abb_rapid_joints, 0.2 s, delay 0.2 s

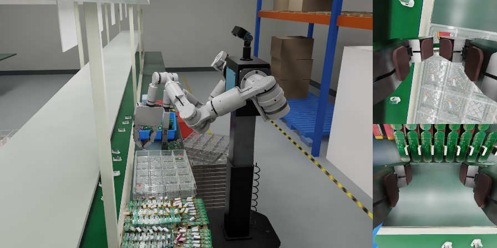R joints 126 -94 63 96 12 -125 33, 458 -345 17, 10 0 -100, 4 100 1, 101. L joints -148 -107 155 -70 -39 92 9, 594 -37 162, 22 -21 -95, -97 -16 -18, 16. Camera 518 1776 955, -10 -93 -34, -99 10 0
T_ROB_R: MoveAbsJ [126.3,-93.7,63.4,96.0,12.4,-124.8,32.5], vmax, fine, tool0;
T_ROB_R: g_MoveTo 101.0;
T_ROB_L: MoveAbsJ [-148.2,-106.9,154.7,-70.0,-39.5,91.9,8.6], vmax, fine, tool0;
T_ROB_L: g_MoveTo 15.7;

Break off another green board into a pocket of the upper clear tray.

T_ROB_L: MoveAbsJ [-144.4,-106.8,155.0,-69.4,-35.8,89.7,9.9], vmax, fine, tool0;
T_ROB_L: g_MoveTo 15.3;
